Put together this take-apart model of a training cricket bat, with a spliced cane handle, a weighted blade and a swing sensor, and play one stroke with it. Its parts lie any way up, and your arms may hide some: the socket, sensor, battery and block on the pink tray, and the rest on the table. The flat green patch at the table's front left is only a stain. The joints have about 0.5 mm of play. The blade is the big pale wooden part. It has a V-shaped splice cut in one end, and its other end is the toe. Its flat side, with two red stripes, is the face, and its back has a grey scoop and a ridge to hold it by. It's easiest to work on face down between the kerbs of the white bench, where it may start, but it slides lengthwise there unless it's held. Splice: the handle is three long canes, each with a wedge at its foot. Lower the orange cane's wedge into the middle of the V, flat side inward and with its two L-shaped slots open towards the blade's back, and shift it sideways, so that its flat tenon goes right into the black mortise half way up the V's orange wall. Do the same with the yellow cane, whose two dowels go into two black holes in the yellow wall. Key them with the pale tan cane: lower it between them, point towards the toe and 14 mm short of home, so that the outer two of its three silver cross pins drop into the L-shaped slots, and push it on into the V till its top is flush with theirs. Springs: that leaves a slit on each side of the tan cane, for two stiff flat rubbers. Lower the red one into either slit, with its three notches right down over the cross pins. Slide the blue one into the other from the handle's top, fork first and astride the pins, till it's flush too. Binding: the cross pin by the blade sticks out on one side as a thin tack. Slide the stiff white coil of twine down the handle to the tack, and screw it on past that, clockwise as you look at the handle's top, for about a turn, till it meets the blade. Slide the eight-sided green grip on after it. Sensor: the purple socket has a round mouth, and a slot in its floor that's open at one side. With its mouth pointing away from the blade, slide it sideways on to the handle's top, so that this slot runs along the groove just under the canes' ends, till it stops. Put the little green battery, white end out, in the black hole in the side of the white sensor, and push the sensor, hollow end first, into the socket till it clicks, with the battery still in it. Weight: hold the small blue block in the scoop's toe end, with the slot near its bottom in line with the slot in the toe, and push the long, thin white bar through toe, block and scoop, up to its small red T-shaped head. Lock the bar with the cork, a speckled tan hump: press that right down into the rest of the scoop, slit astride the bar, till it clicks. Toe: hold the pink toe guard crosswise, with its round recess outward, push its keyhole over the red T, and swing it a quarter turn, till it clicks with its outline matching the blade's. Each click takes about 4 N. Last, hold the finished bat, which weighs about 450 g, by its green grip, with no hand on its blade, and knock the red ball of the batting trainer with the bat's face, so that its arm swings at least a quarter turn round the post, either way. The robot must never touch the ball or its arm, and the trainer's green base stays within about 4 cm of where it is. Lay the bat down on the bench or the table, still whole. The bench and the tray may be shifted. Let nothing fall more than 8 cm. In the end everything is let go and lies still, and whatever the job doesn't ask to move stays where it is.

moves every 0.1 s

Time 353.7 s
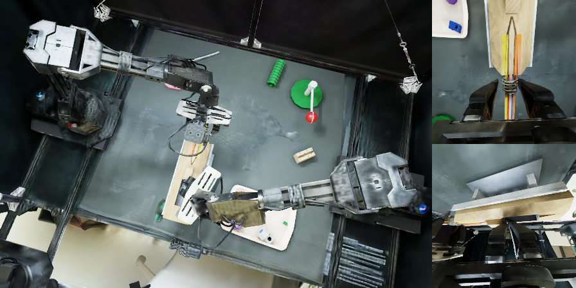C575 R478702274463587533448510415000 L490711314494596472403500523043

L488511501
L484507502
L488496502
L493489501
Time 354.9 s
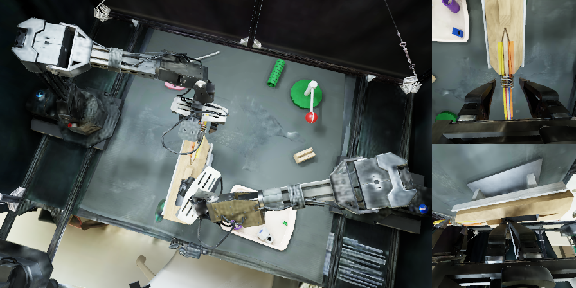C575 R478702273463587533448510415000 L488704314493596472403500524054

L502503499
L501503499
L500503499
L500503500
L500504500
L500504500
L500503500
L500503500
L500503500
L500503500
L500503500
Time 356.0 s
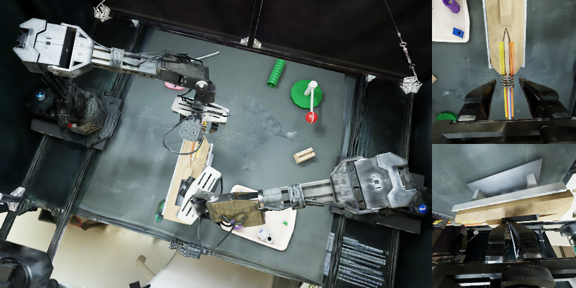C575 R478702273463587533448510415000 L488704314493596472403500524054

L500503500
L500502500
hold
hold
hold
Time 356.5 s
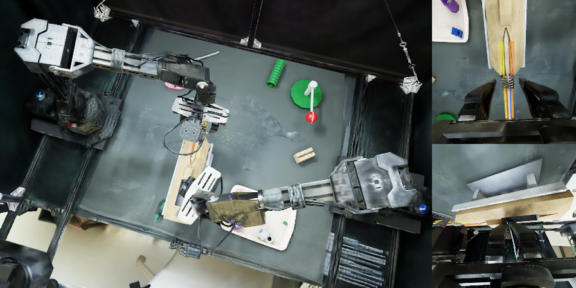C575 R478702273463587533448510415000 L488705314492596472403499525054

L501502504500499500485
L501503508500498500485
L505503505500498500491
L508504501
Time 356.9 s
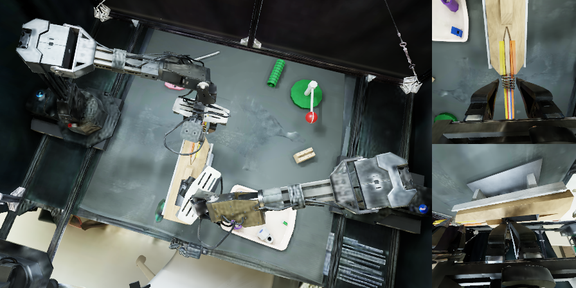C575 R478702273463587533448510415000 L489706314492596472403499524039

L508508501
L505511501
L504514501
L502517501
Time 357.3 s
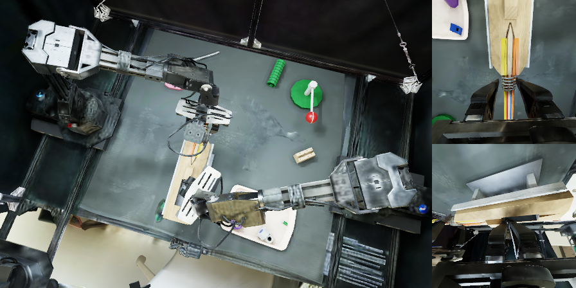C575 R478702273463587533448510415000 L490710314492596472403499523039

L498516501
L494512502
L488507503
L484503505
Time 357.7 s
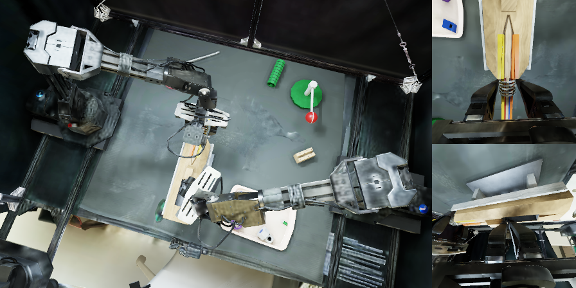C575 R478702273463587533448510415000 L488713314492596472403498523039

L488493503
L493486503
L495482502
L496480502
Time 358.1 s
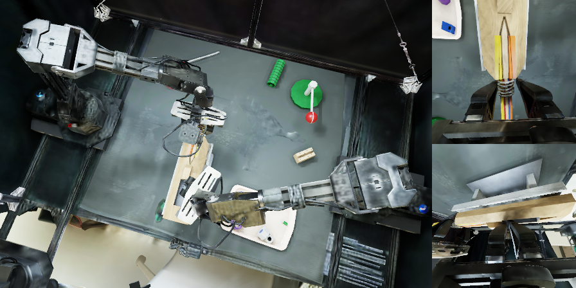C575 R478702273463587533448510415000 L486711314492596472403498523039

L500480501
L503481500
L509486499
L513490499
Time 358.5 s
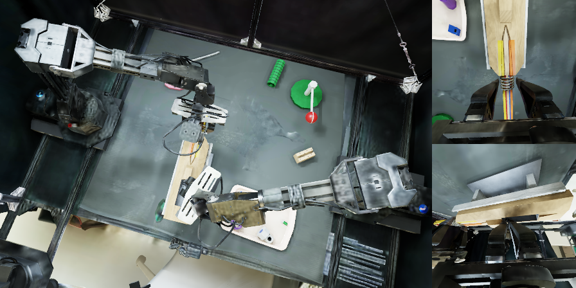C575 R478702273463587533448510415000 L488707314492596472403499523039

L511499498
L506507498
L504512497
L504515497
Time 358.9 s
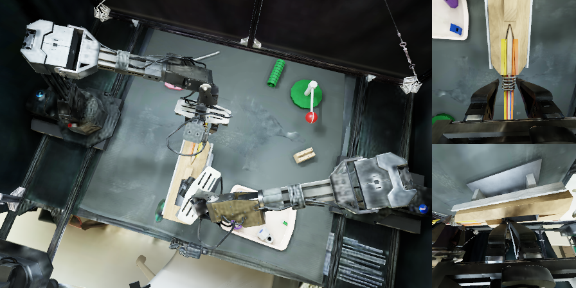C575 R478702273463587533448510415000 L490708314492596472403498523039

L502516497
L498515497
L492511499
L487506501
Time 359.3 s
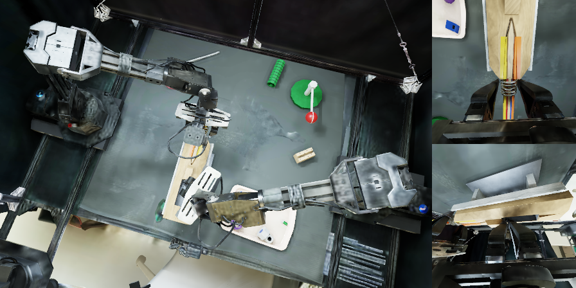C575 R478702273463587533448510415000 L489713313492596472402499522039

L486498502
L489490502
L493486501
L495483501
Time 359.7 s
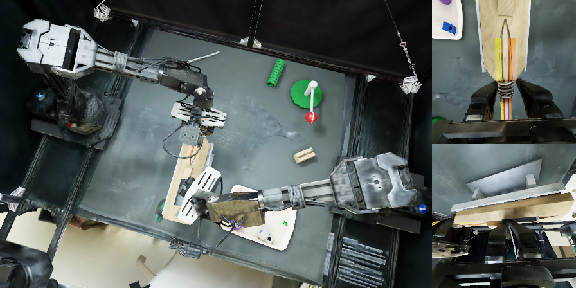C575 R478702273463587533448510415000 L486712313493596472403499522039

L496481501
L498479500
L502483499500500499515
L505487499500500498515
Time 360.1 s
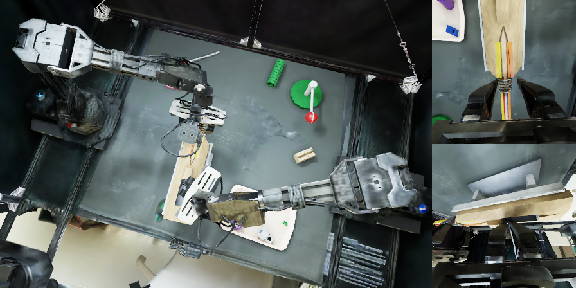C575 R478702273463587533448510415000 L486707313492596472403498523049

L507491499500500498508
L506494499
L502497499
L500499500
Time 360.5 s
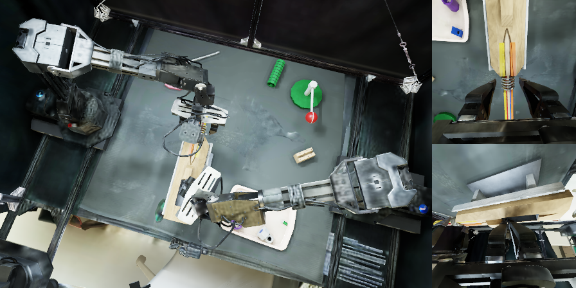C575 R478702273463587533448510415000 L488706313493596472403500523053

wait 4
R499494494 L501492503
R498489489 L501484507
R497475487500500499500 L501478509
R497465485 L502475511
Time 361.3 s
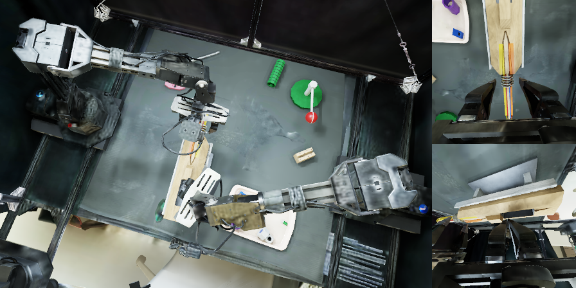C575 R478697271465587533447511416000 L488702314491596472403498524053

R508470500503496498514 L503472514
R520479514505494497508 L503471514
R523481520506495498500 L503474513
R527487526506496497500 L501482509
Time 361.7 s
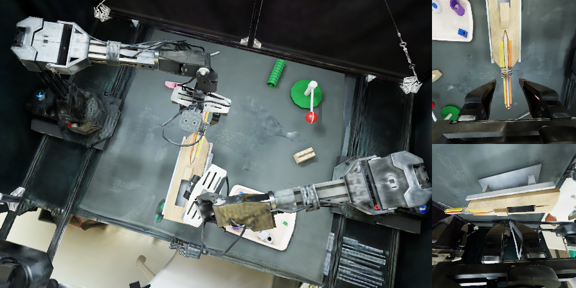C575 R484691274466587536453517413007 L489694317491596472403498524053

R529492530506496497505 L501489506
R531494534506497496505 L501493504
R522496524504498497500 L501494504
R522498524504499497508 L500494504
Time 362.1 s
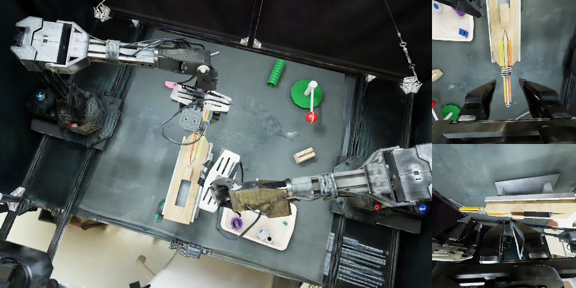C575 R493690283469586540457524413012 L489693317492596472403499524053

R526500526504499496507 L500494504
R530500531504499496500 L500495503
R522500524503500497500 L500496502
R522502524502501497508 L500496502
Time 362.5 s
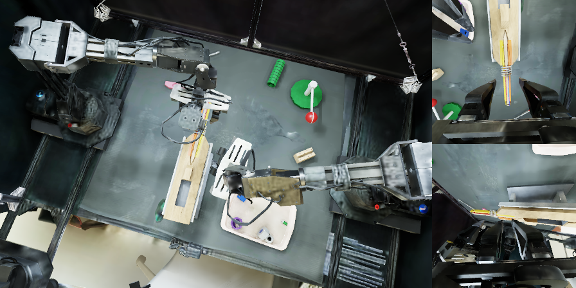C575 R501690291472586543459529414018 L489692318492596472403499524053

R526505526502501496508 L500498502
R530506532502503495505
R522504525502502497500
R521506523500503497508
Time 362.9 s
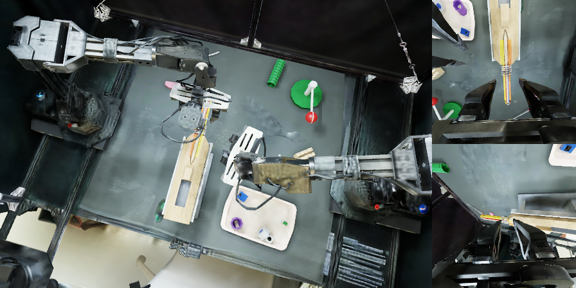C575 R509692299477586545458532415026 L489692318493596472403500523053

R524508526500505496508
R529509532499507496505
R522507524499505497500
R521508523499507497508
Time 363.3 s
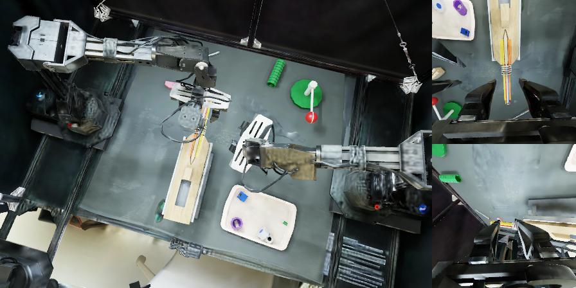C575 R517694308482587545453533418033 L489692318493596472403500523053

R522510526498509497508
R527512532497512496505
R520508524498509498500
R520509524497510498507
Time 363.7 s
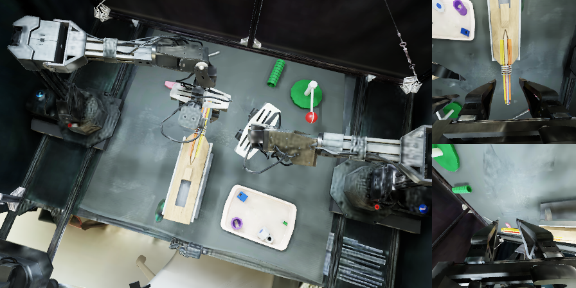C575 R523696317490589544444532423041 L489692318493596472403500523053

R521512527495513498507
R520512527495513498500
R521514531495516499505
R519514532494518500505
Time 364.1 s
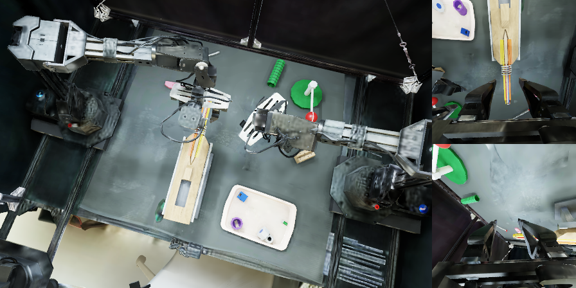C575 R530699326497592540432528432048 L489692318493596472403500523053

R514511524496514500500
R512510525495515500500
R512512527494517501500
R515513533493521502500
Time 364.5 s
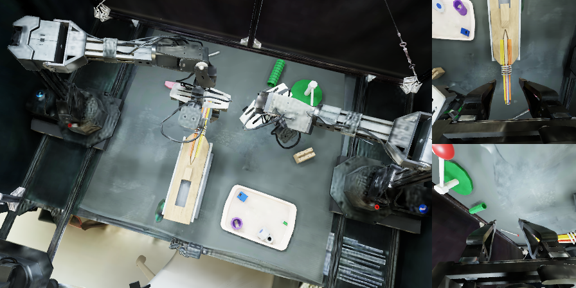C575 R535703335503594534420523445050 L489692318493596472403500523053

R517513536494522502500
R515514534494522503500
R513514533493521503500
R513514533493522503500
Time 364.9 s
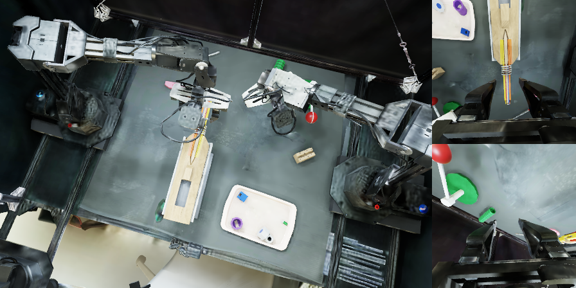C575 R540707347507596526407516466050 L489692318493596472403500523053

R514514533493522504500
R514514533494522504500
R514514533494522504500
R515514533494522504500
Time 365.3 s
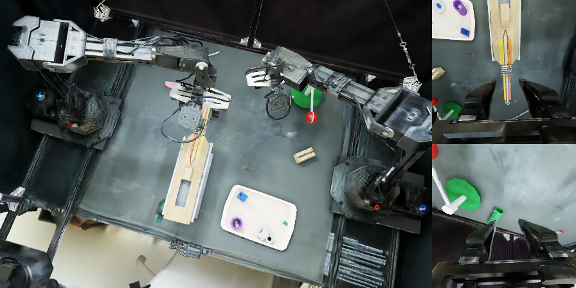C575 R544711358508598517401510490050 L489692318493596472403500523053

R515514533494522505500
R516515533494522505500
R516515533494522506500
R515514530494520505500
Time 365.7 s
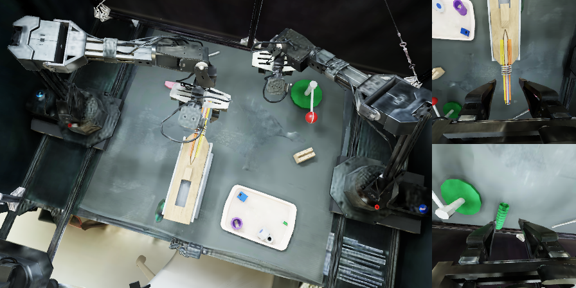C575 R550716369506600508401504515050 L489692318493596472403500523053

R514512527495518505500
R512510522496515504500
R510509518497512504500
R509508516497511503500
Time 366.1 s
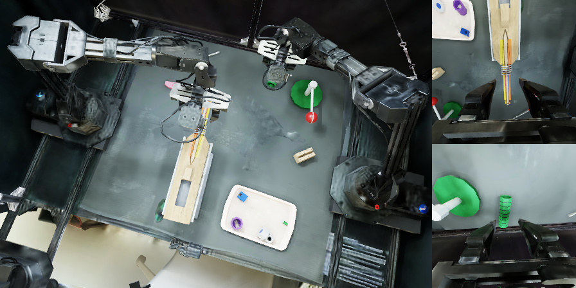C575 R554720376502600503405501531050 L489692318493596472403500523053

R509507516497511503500
R506505511498508502500
R504506508499506502500
R503508506499504502500
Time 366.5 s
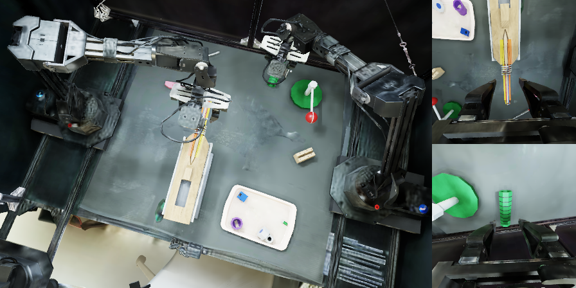C575 R556722379501600500408501539050 L489692318493596472403500523053

R502506505499503501500
R502505504
R501506503
R501506503
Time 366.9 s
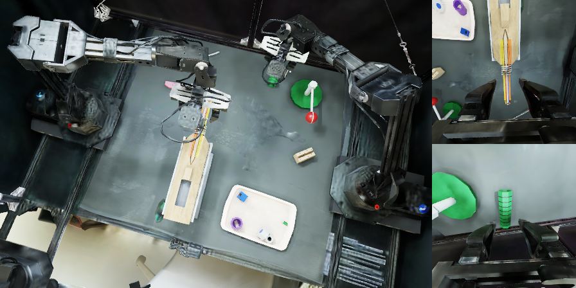C575 R556724380501600500408501539050 L489692318493596472403500523053

R501507502
R501508502
R502509501
R502507500
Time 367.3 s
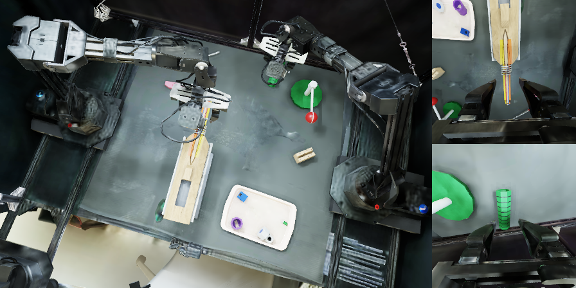C575 R555726381500600501408500540050 L489692318493596472403500523053

R503505499
R503503499
R503503498
R503503498
R503503499
R503503499
R503503499
R503503499
R503503499
R502502499
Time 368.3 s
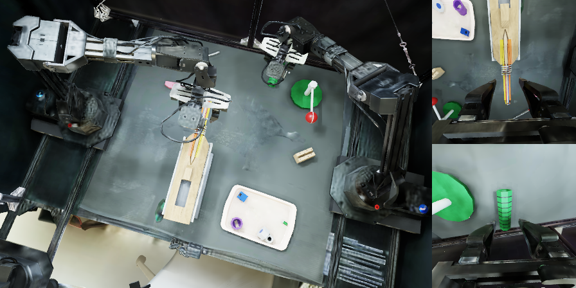C575 R556727381500600500409500541050 L489692318493596472403500523053

hold
hold
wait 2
R501504500
R502508500499500501500
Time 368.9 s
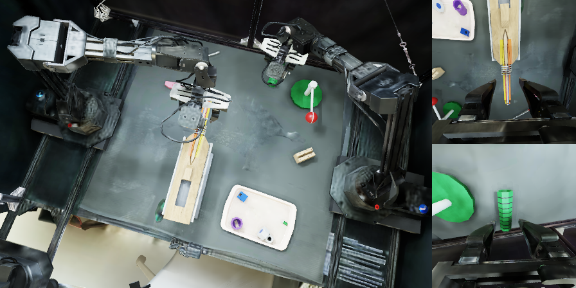C575 R556728380500600500409500541050 L489692318493596472403500523053

R502508500
R503508500
R502508500
R502509500
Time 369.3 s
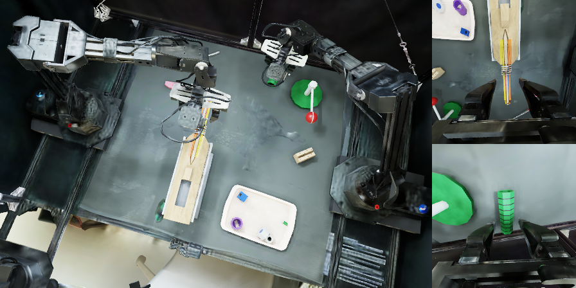C575 R557731380499600499409499542050 L489692318493596472403500523053

R501506500
R501505500
R501505500
R501504500
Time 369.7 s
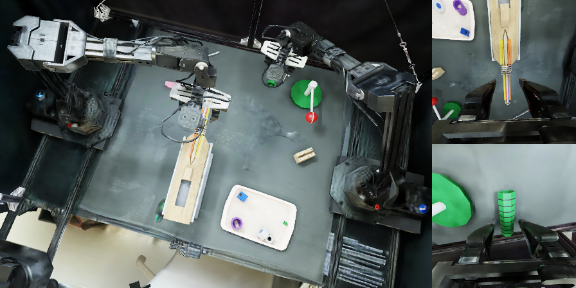C575 R557732380499600499409499542050 L489692318493596472403500523053

R501505500
R501505500
R500504500
R501503500
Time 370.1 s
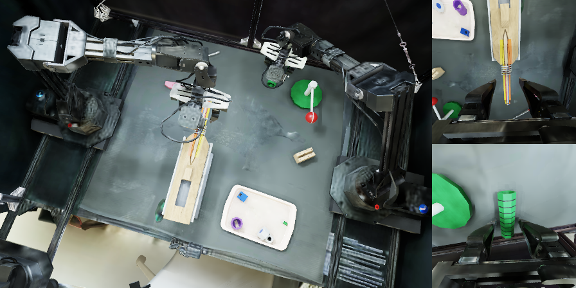C575 R557734381499600499409499542050 L489692318493596472403500523053

R501502499
hold
hold
hold
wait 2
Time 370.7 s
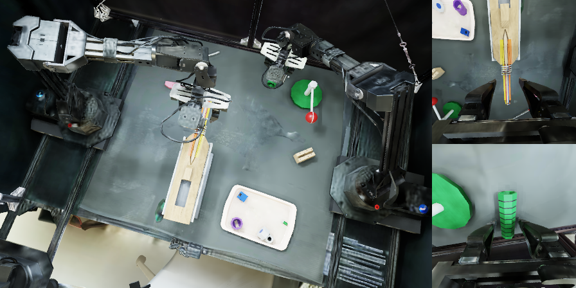C575 R557734380499600499409500541050 L489692318493596472403500523053

hold
hold
hold
R500500500499499500460
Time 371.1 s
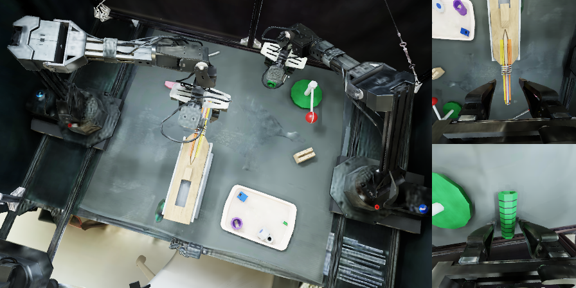C575 R557734380499600499409500541044 L489692318493596472403500523053

R500500500499499500460
R500499501500500500463
R499499502500500500470
R499499501500500500470
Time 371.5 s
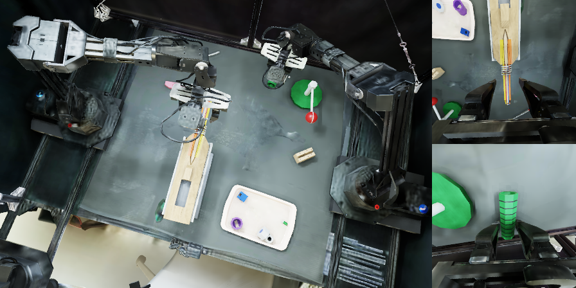C575 R557734380499600498408500540030 L489692318493596472403500523053

R499499502500500500470
R499499502
hold
R498499502
R498499502
R498499502
R498499502
R498499502
R499499502
R499499502
R499499501
hold
R499492501 L498493491505507498493
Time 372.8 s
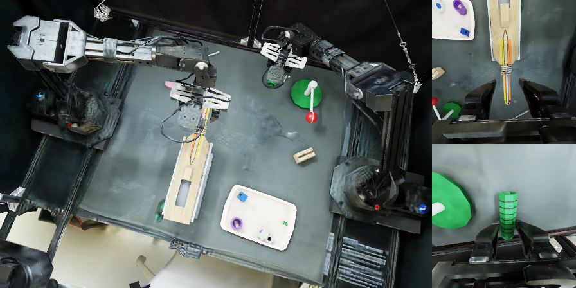C575 R557734380500600497408501540030 L489692319493596474403499524051

R499484501 L495488482509513496493
R498470501 L495485473511518493488
R496458502502500502490 L495485470511520492491
R482458501505499507490 L496488473511519493487
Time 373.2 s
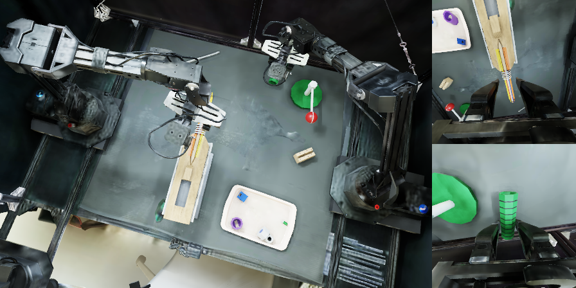C575 R557728379499600496408501540030 L486688311495599486409501542037

R468465499507498513490 L497491477510517493491
R469474498506498512490 L498493482508513494495
R464480493506497513490 L499494483507512494491
R460484490506496514490 L498496483508513495492
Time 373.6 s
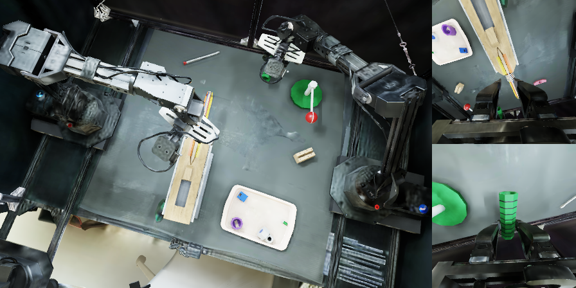C575 R547721379485599502409486538030 L485686305500600497417502556025

R460484491506496514490 L497497482508513495500
R459484490505496514490 L496498481508514495491
R457483490506496515490 L496499481508514495491
R461484491506497514490 L496500483508513496495
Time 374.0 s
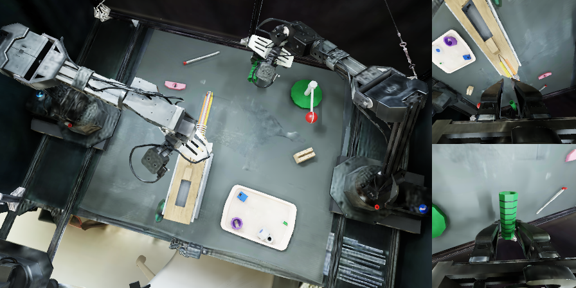C575 R534719377469595507411469533030 L484685299506600505427501568016

R459484490506497515490 L495502482508513496493
R458483489506497516490 L496502481509514495493
R461483490505497514490 L496502482508513495500
R460483489505497515490 L496503482508514495500
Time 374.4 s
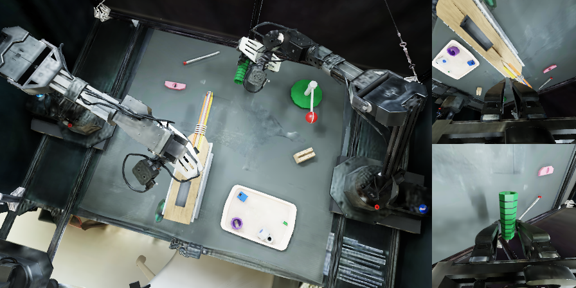C575 R521716375454588510416453527030 L483686293513598513438498578007

R458482489505497516490 L496504482509514495500
R461483490505498515490 L496504483508513496500
R463484490505498514490 L495506480509515495493
R463485490504498514490 L495508478511517494493
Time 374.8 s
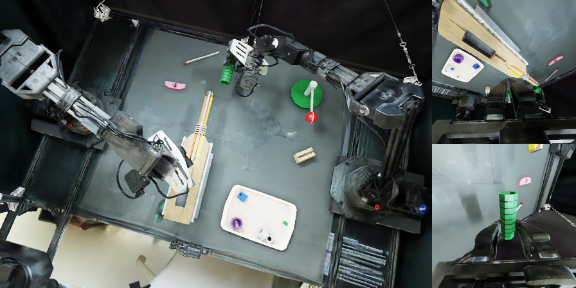C575 R508712373439578514424438520030 L481687287522596519451494587000

R469488491503498512490 L494511474512519494500
R474492491502499509490 L494513473513520494500
R483497490501500506490 L495516475513519494500
R488499489500500503490 L496517478512517495500
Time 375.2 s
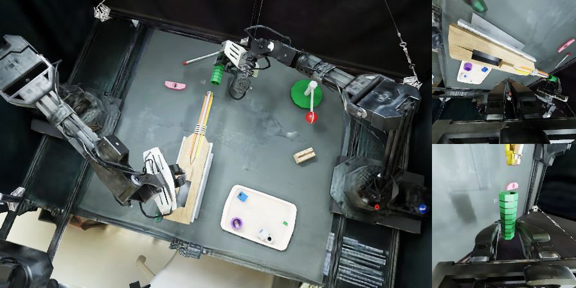C575 R501709371432571515430430516030 L479689278534591525470485594000

R492499490 L497514484509512497500
R494499489 L498513488508510497500
R495499489 L499513490507509498500
R495497488 L498513490507508498500
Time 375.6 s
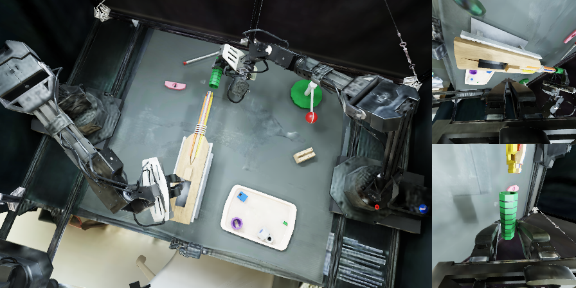C575 R500710369432572515430430516030 L479692274540587527479480596000

R496495491 L499510493505506499500
R496493494 L499509494505505499500
R496491495 L499509494505505499500
R496490495 L498511493505506499500
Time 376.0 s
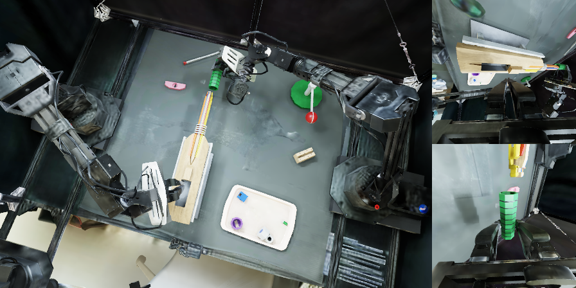C575 R500711368432572514430431516030 L478694272543586528484477596000

R496491495 L498511492505506499500
R496491495 L499509493505506499500
R497491496 L499508496504504499500
R497493497 L499507497503503500500
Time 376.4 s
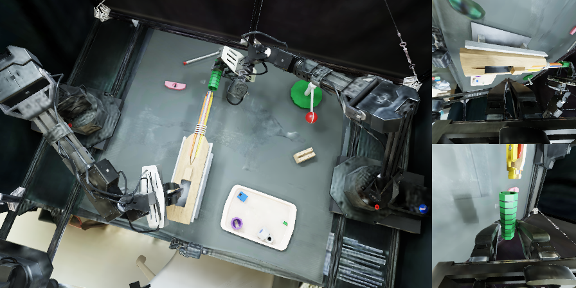C575 R499711367432572514430430516030 L478695271546584528487475596000

R498494497 L499506498503502500500
R498494497 L499506499
R498493497 L499505499
R498493497 L500505499
R498493497 L500505499
R498493498 L500505499
R498493497 L500505499
R498493497 L500505499
R497492498 L499504499
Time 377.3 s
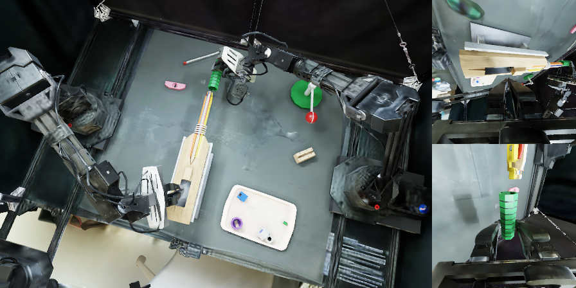C575 R500711367432572514430430517030 L478696271546584529488473596000

R497492498 L499502499
R497492498
R497492498
R497492498
